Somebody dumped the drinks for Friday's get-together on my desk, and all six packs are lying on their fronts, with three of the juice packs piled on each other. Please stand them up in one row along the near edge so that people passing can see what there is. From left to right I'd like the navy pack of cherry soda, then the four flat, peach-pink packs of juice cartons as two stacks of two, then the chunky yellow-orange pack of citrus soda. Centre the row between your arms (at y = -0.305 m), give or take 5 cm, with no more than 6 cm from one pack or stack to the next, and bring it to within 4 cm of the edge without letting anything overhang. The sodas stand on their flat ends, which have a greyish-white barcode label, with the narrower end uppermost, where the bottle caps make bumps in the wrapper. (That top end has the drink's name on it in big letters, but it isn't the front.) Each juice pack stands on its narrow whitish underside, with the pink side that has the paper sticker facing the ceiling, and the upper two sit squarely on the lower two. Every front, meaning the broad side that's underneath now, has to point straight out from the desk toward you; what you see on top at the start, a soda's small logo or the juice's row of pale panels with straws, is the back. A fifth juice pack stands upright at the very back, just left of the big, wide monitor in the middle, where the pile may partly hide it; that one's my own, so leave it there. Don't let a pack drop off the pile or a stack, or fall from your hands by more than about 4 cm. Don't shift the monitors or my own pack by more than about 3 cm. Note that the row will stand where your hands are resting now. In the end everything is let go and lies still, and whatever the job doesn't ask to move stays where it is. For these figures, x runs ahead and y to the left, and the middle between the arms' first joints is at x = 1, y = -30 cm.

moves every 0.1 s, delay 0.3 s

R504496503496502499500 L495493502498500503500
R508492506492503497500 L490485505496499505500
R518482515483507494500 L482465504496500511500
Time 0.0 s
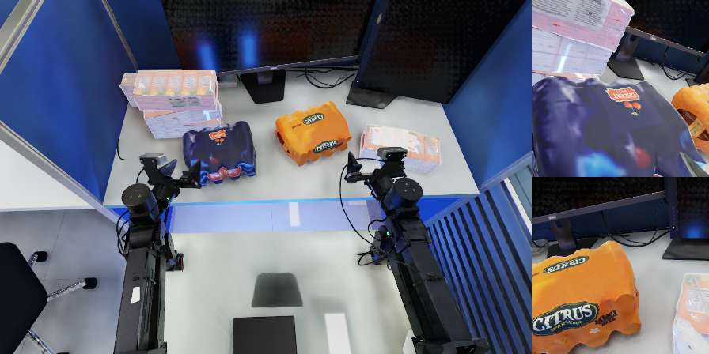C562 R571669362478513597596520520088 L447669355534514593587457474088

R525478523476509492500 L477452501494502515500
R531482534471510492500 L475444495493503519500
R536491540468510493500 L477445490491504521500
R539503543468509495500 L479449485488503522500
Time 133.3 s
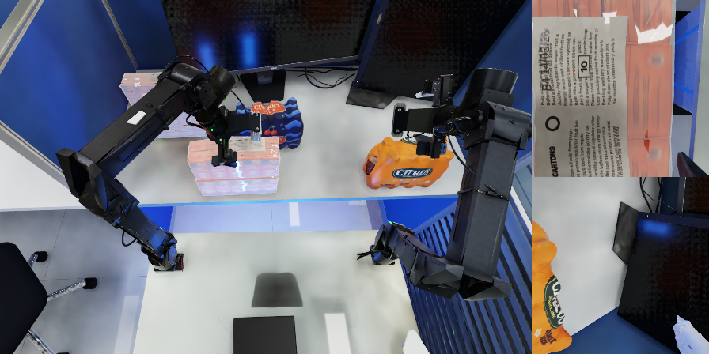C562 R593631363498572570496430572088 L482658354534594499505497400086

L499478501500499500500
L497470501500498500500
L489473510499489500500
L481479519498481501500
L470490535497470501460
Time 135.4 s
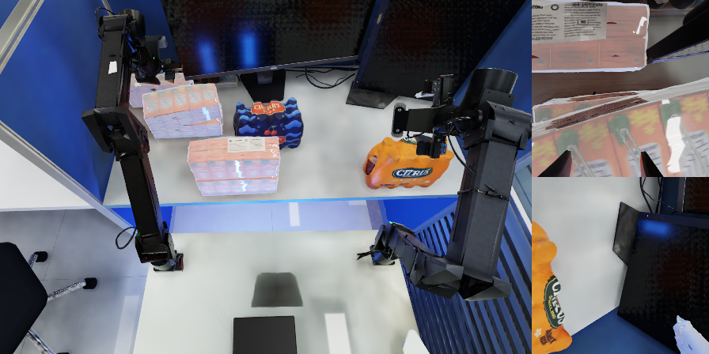C562 R593631363498572570496430572088 L423664425509592537599488505042

L499499508503497500500
L499497504
L500496503
L500497502
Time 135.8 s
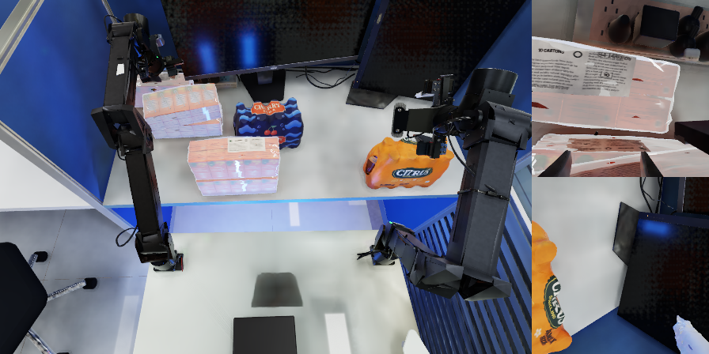C562 R593631363498572570496430572088 L420670434506590543597485518042

hold
L499499502
L500499501
L500499501
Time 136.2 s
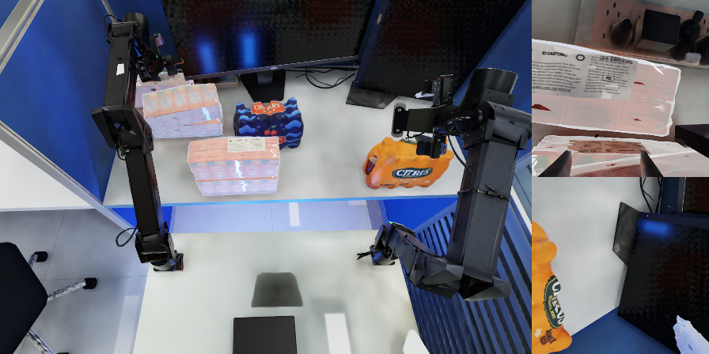C562 R593631363498572570496430572088 L420669435506590544597485518042

L500498500
L500496500
L500498500
L500498500
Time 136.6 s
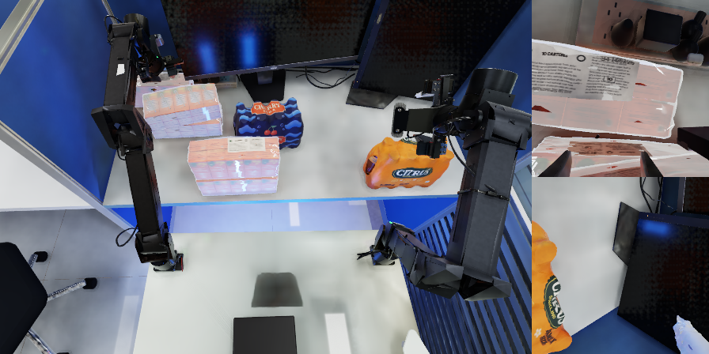C562 R593631363498572570496430572088 L420670435505590544597485519042

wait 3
L500504500
L500509500
L500518500
L501524500
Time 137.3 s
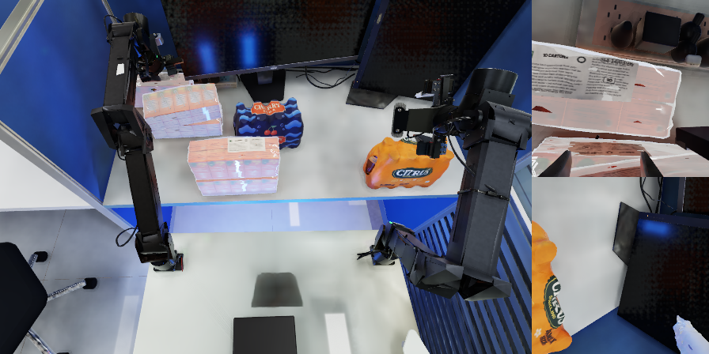C562 R593631363498572570496430572088 L420669435505590544597485519042

L501521497
L502515495500500500500
L502510492497500499500
L503513486493500498500
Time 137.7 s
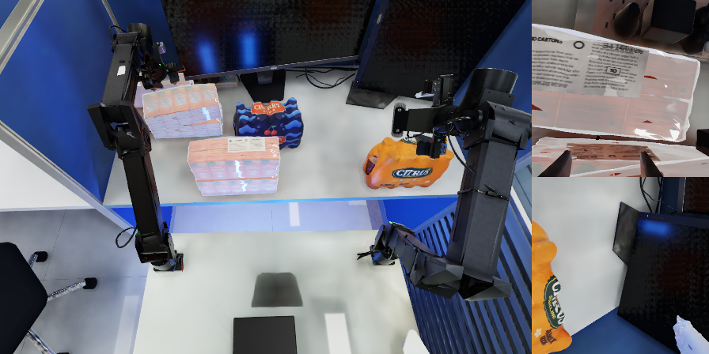C562 R593631363498572570496430572088 L420677434505590543597485519042

L505515481491500498500
L506517476490500498500
L506516474491500498500
L507516474491500498500
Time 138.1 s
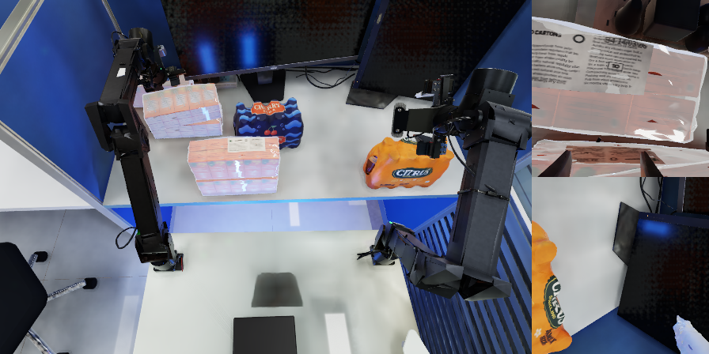C562 R593631363498572570496430572088 L420678433505589545597485519042

L507516474492499498500
L507515474493499498500
L508515473492500498500
L509515473492500498500
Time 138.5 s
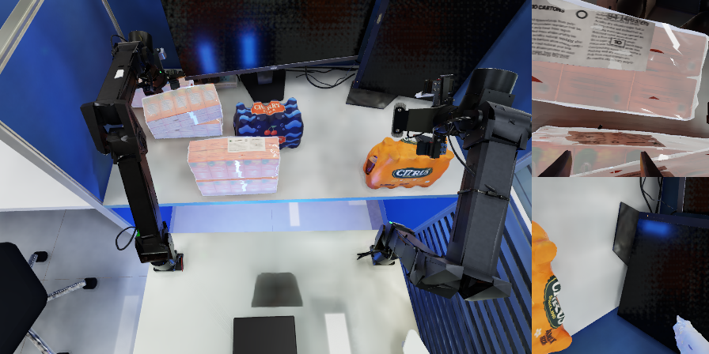C562 R593631363498572570496430572088 L420678429504589545597486520042

L508515476492501499500
L508516478492501499500
L507516482492502499500
L507516483491502499500
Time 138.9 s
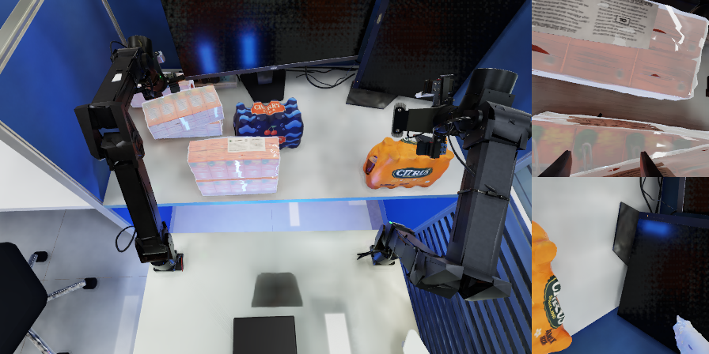C562 R593631363498572570496430572088 L421677425503588547596485522042

L506515486491502499500
L506514487492502499500
L505511490494502499500
L505509494496502499500
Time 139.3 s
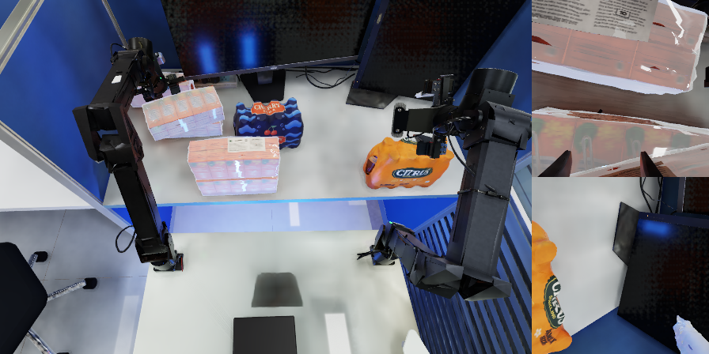C562 R593631363498572570496430572088 L421677424502588548596485523042

L504508494496502499500
L504507495497502499500
L504507495497502499500
L504507495497502499500
L504508495496502499500
L504508495496502499500
L504507495497502499500
L504507495497502499500
L504507495497501499500
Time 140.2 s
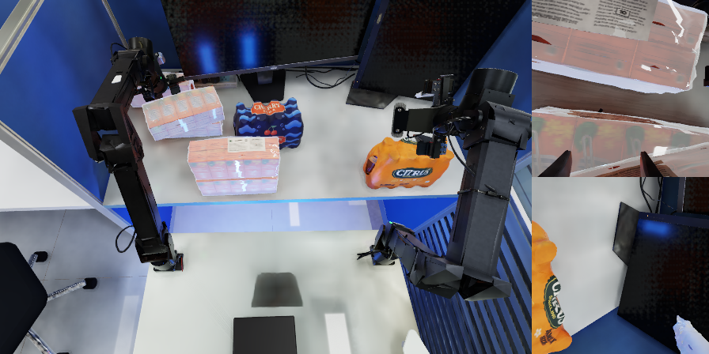C562 R593631363498572570496430572088 L421676424502588547596485523042

L503506495497501499500
L503505496
L503505496
L503505497
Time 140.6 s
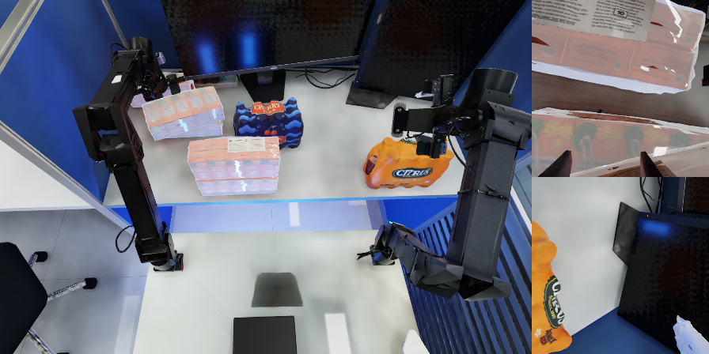C562 R593631363498572570496430572088 L421677424503588548596485522042

L502504497
L502504496
L502504496
L502504496
L502504496
L502504496
L502504496
L502504496
L501504499
L501503501
L499499505
L497495509
L496483509
L495471509
L495456507506498500500
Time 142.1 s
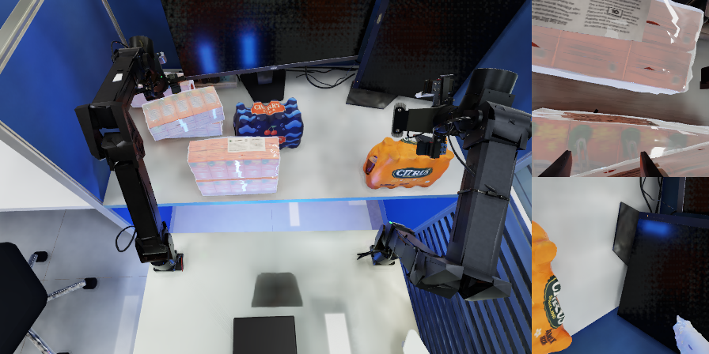C562 R593631363498572570496430572088 L422677424505589545596484521042

L493447506510496499500
L498443495516491491540
L503440485522487483540
L507444479528483475530
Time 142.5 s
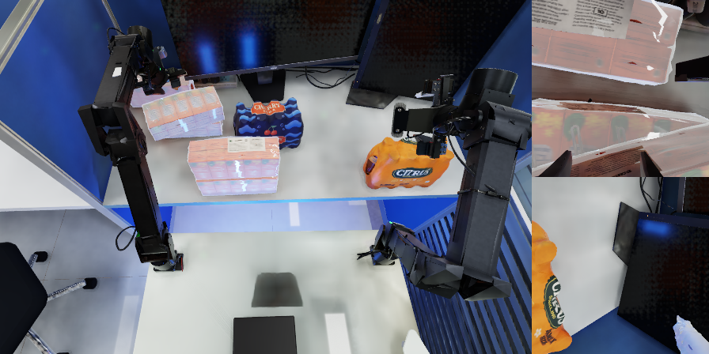C562 R593631363498572570496430572088 L424671424508591540597483520042

L511452476530481471511
L513448478533480471500
L513439482536479472500
L508426487538477473500
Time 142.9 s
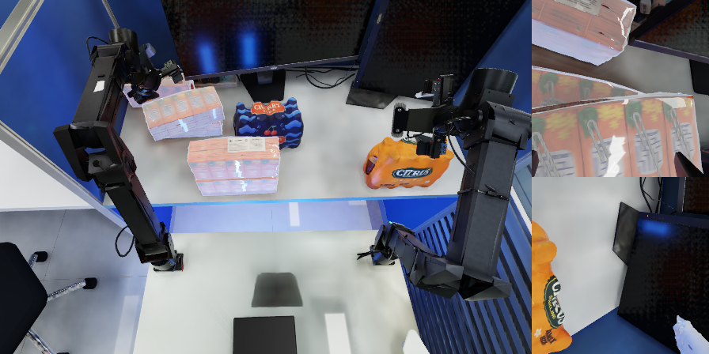C562 R593631363498572570496430572088 L430658410523580556586456527085

L504419489539477474500
L498421491538476473500
L492427491536476471500
L487454494529476470500
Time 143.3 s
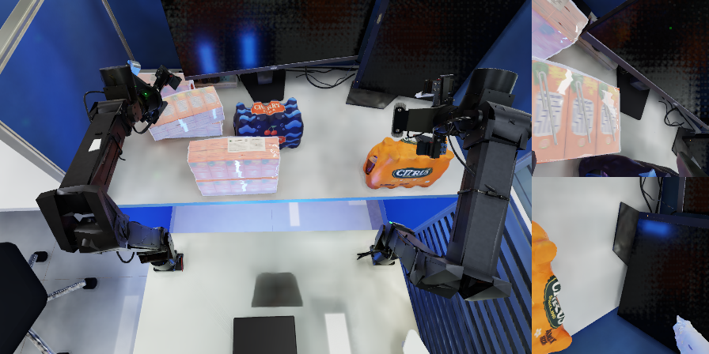C562 R593631363498572570496430572088 L437644398528547584557422525086

L484476495524477468500
L483507498515479472500
L483522500510482477500
L484533499504485484500
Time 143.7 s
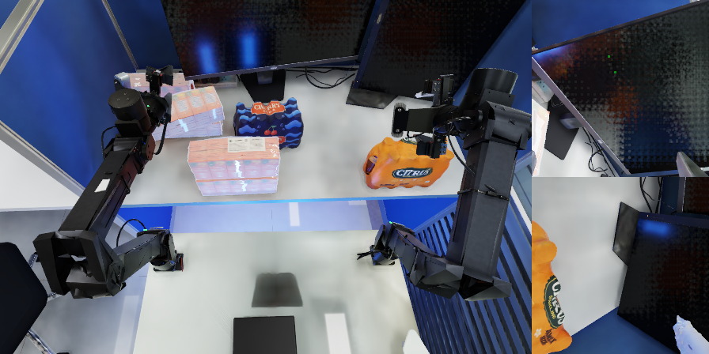C562 R593631363498572570496430572088 L438634393514513598524403510086

L485536497502488488500
L486535494500490491500
L487534493500491493500
L488523496503492495500
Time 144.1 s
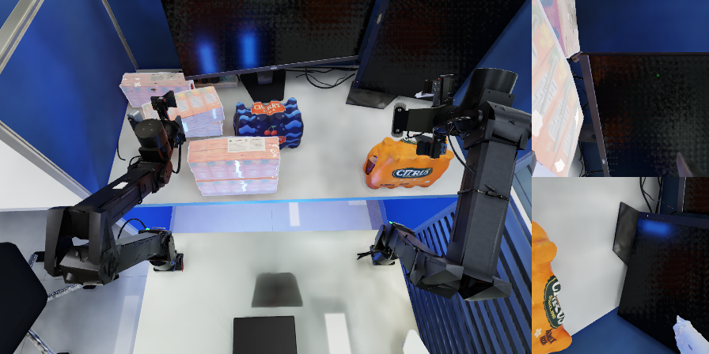C562 R593631363498572570496430572088 L436656391499517599501401517086

L489514500506493497500
L490497505510493497500
L491486507511494498500
L491477509512494498500
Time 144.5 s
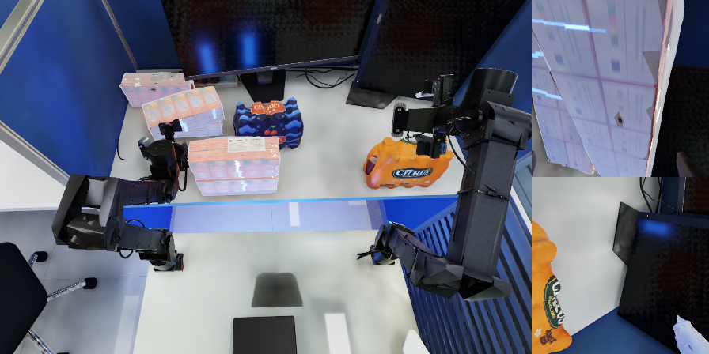C562 R593631363498572570496430572088 L435680386496531595495405531086

L491476508511495498500
L491476508511495498500
L491476507510495498500
L492476507510495498500
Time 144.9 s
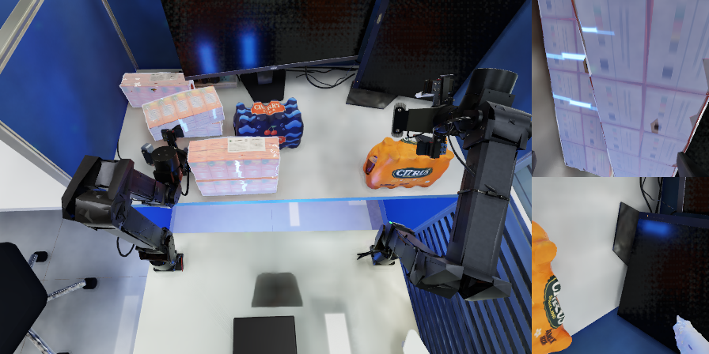C562 R593631363498572570496430572088 L435684386495531595494405530086

L492477507510495498500
L493481506508496499500
L496487504505498499500
L497494502
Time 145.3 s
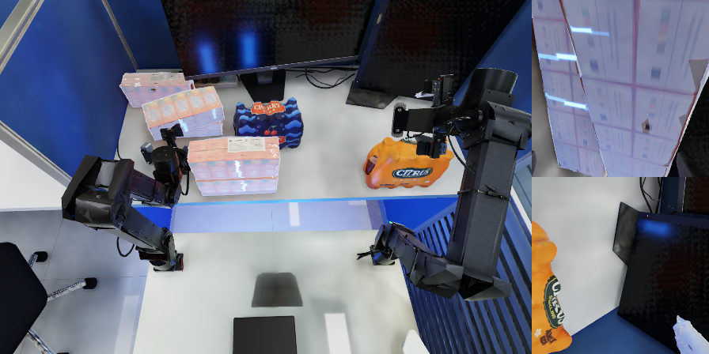C562 R593631363498572570496430572088 L434682386494527596493404527086

L498497501
L500498501
hold
hold
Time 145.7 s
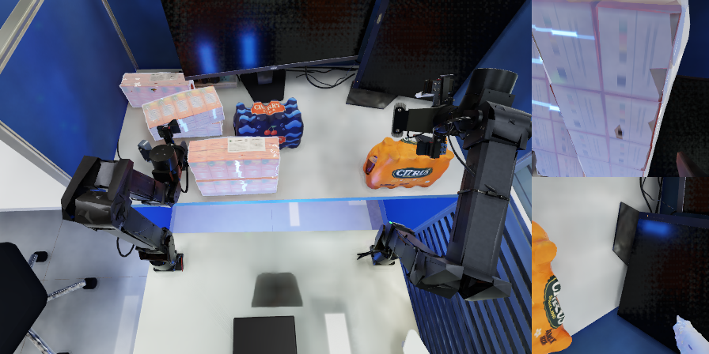C562 R593631363498572570496430572088 L433678387492523597492403522086

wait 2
L499500502
L499501505501499501500
L499502510503500501500
L499502514505500502500
L500500517508500503500
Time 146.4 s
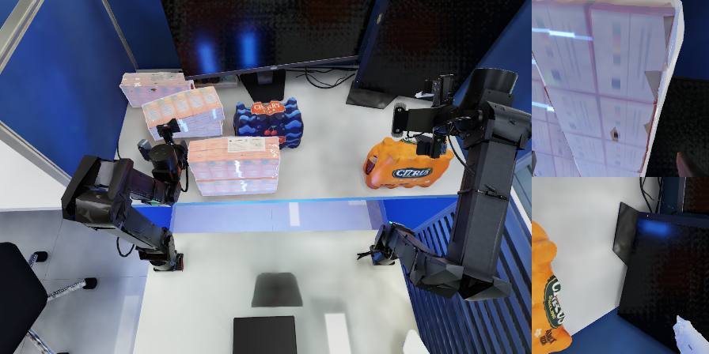C562 R593631363498572570496430572088 L433678388492522597491403521086

L500499519509500504500
L500496518509500504500
L499495517509500504500
L499496512507501503500
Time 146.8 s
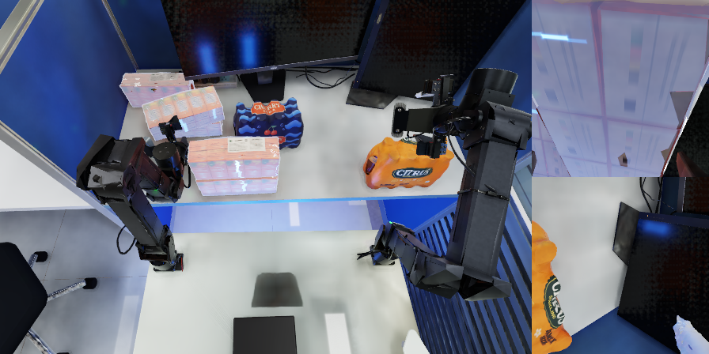C562 R593631363498572570496430572088 L433681394491517598493402516086

L500497508505501503500
L501497504503501502500
L502499501
L502499499500501501463
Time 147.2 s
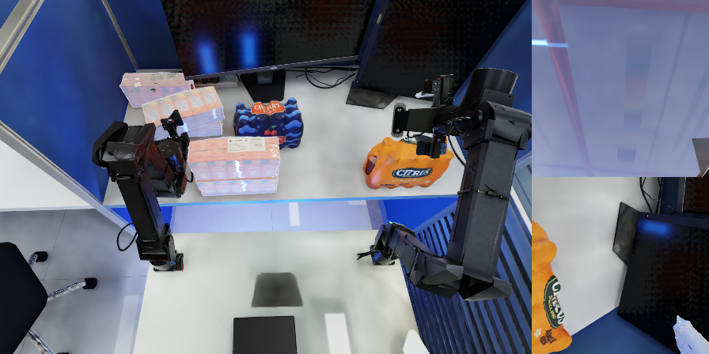C562 R593631363498572570496430572088 L432680400489507599496400507086

L501500499500501501463
L501500499500501501478
L502498500501501501481
L502498500501501501481
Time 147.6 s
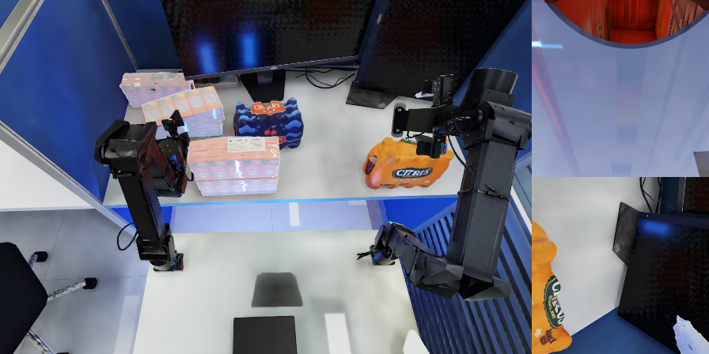C562 R593631363498572570496430572088 L432680401489506599497400506071

L501498500500501501481
L501498500
L502499500
L502499500
hold
R492499499501497502500 L501481501506500500490
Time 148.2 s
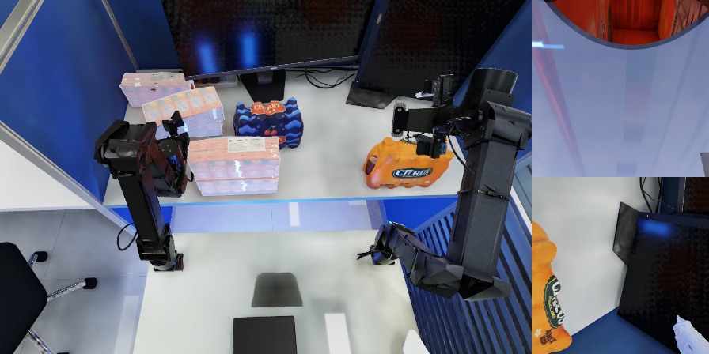C562 R593631363498572570496430572088 L432680401489506599497400506069

R483497498502494503500 L501464502511500499490
R462493494505485505500 L500444502516500499490
R447492491507478507500 L499425502521500498490
R438489485509472509500 L498415502524500496490
R436487482510469510500 L496408502527499494490
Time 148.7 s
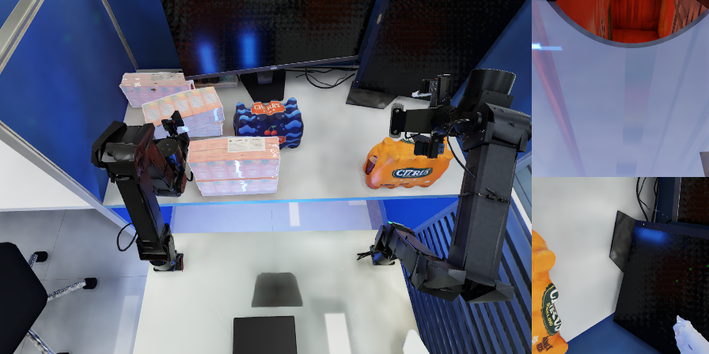C562 R588630362492570571493429570088 L432679400490509599498400508069

R437483476511467510500 L494409500529499493490
R440479472512467510500 L492411499530499492490
R445474465513467510500 L489409495532499491490
R451470461513467510500 L488405492534500490490
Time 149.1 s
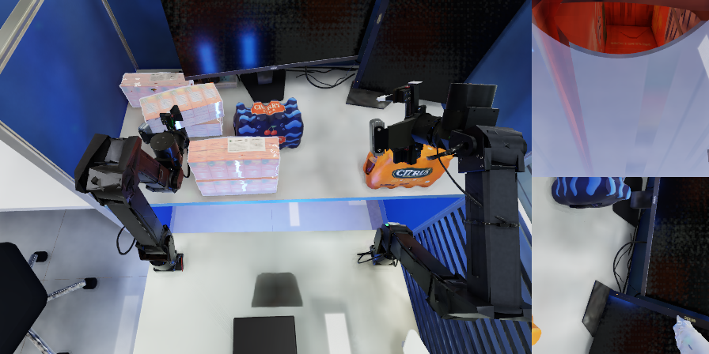C562 R565626355459559569478420555088 L433671399492509599501400509069

R458468455512467510500 L490397486537501490490
R464466450512468510500 L492392480539502491490
R472467444511468511500 L497389472540503492490
R479470441509468511500 L500390466540504493490
